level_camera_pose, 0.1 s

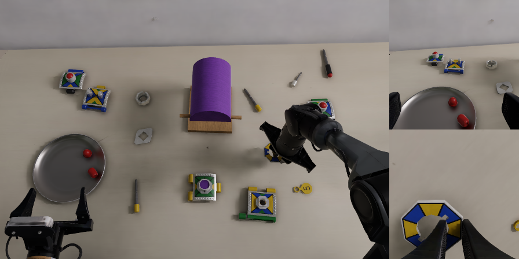R 210 825 306, 0 100 0, 67 0 -74, 15. L -312 685 171, -5 21 98, 99 10 3, 100. Camera 872, -2 90 43, 100 3 0
R553706326500600500567500426015 L422671293495521598599510503100

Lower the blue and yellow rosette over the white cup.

R552704327500600501568501426000
